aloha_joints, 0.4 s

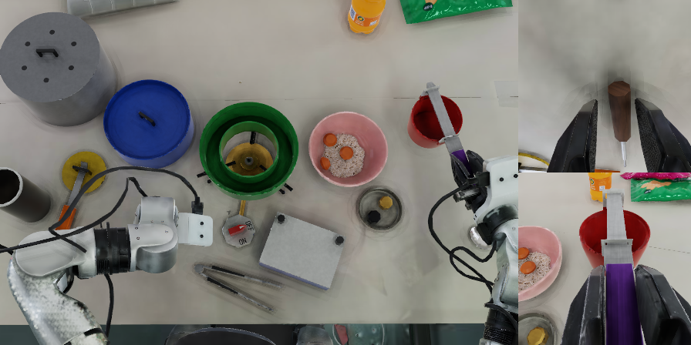R joints -26 -61 -1 22 50 23 35, 384 -299 133, 87 33 -36, 35 -94 1, 20. L joints -78 59 -86 -24 -13 81 -58, 231 174 17, -2 23 -97, -99 -12 -1, 24. Camera 93 -16 923, 29 3 -96, 10 -99 0
[-1.363, 1.024, -1.509, -0.421, -0.223, 1.413, -1.008, 0.30, -0.462, -1.063, -0.025, 0.376, 0.872, 0.408, 0.605, 0.25]

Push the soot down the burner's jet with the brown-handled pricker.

[-1.330, 0.988, -1.449, -0.389, -0.240, 1.511, -1.002, 0.25, -0.462, -1.063, -0.025, 0.376, 0.872, 0.408, 0.605, 0.00]
